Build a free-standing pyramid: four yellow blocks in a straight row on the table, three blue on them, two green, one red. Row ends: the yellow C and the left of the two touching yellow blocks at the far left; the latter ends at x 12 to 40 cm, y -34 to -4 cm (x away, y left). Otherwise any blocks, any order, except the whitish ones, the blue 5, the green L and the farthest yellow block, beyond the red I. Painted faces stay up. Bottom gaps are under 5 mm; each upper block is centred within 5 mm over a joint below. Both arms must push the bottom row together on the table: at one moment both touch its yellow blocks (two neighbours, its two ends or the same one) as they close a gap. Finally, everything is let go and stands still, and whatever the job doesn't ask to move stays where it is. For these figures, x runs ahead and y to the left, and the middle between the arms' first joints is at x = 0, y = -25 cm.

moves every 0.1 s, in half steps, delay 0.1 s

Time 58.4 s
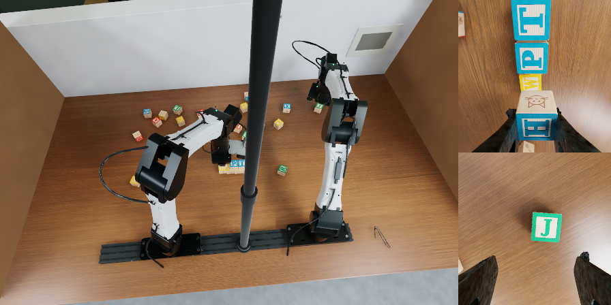C559 R598712439515594530591499458056 L490707365499600499506499400029

R520488510506504501500 L503494504
R520484510506504501500 L503494504
R520484510506504501500 L503494504
R516484508506504501500 L502494505
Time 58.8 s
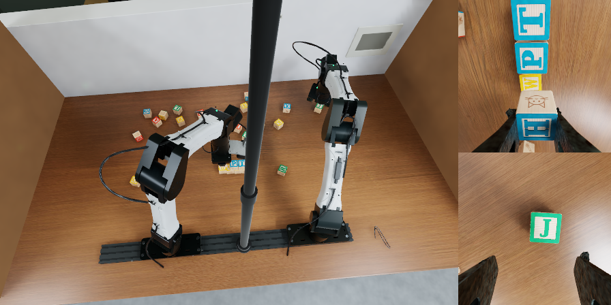C559 R599712439515594530590499457056 L490707365499600499506499400029

R510488507 L502494505
R502492505 L502494505
R499490506 L503496504
R498492504
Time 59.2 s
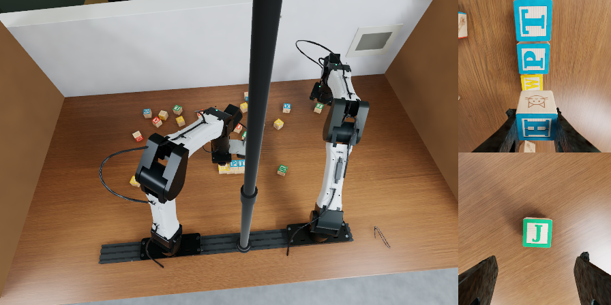C559 R601711440516594531590500456056 L490707365499600500506500400029

R498496504
hold
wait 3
R504526506500504500500 L503520504
R510554511501508503500 L505540509
